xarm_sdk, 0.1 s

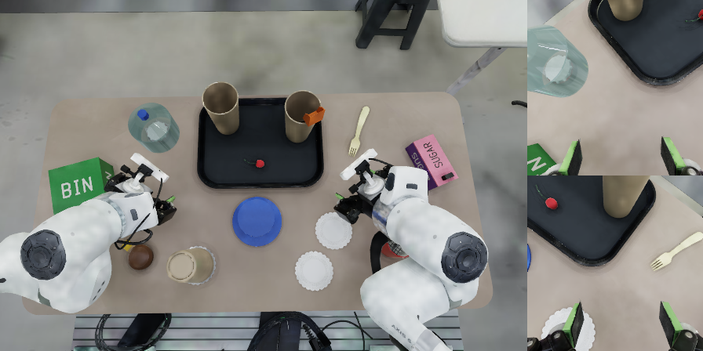R 482 -222 131, 50 19 -85, 60 -78 18, 87. L 478 246 111, 47 -15 -87, -54 -83 -15, 87. Camera 314 -17 875, 25 1 -97, -1 -100 -1
right.set_servo_cartesian([482.0, -221.6, 131.3, 168.2, -30.3, 43.2])
right.set_gripper_position(850)
left.set_servo_cartesian([478.3, 246.2, 111.2, -170.2, -27.9, -38.0])
left.set_gripper_position(850)

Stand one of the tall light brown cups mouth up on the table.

right.set_servo_cartesian([487.4, -216.5, 134.8, 174.0, -31.8, 39.1])
right.set_gripper_position(460)
left.set_servo_cartesian([465.2, 240.8, 117.1, -171.8, -26.1, -34.5])
